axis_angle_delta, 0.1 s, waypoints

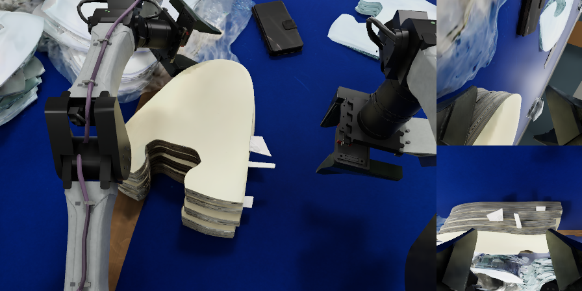R 327 -164 152, 3 16 -99, -98 19 0, 87. L 610 50 84, 44 -72 -54, 30 -45 84, 87. Camera 1 0 711, 50 3 -86, 1 -100 -2

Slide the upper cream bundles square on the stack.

right gripper: 8.7
left position: -1.9 -1.7 -0.4; rotation: 0.02 0.41 -0.91 3.4; gripper: 8.7
